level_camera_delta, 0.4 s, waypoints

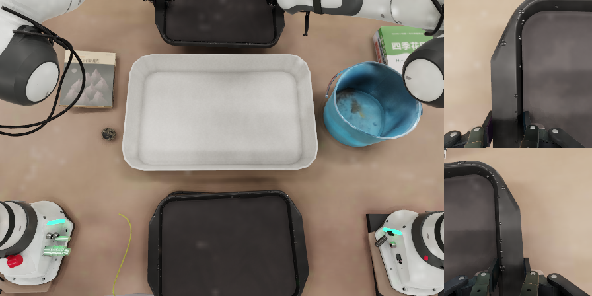R 193 784 732, -9 97 24, 99 10 -3, 35. L -204 766 730, -1 99 15, 100 0 2, 37. Camera 860, 0 96 28, 100 0 0

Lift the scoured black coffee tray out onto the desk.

R498524506499496500465 L499547506498503500463
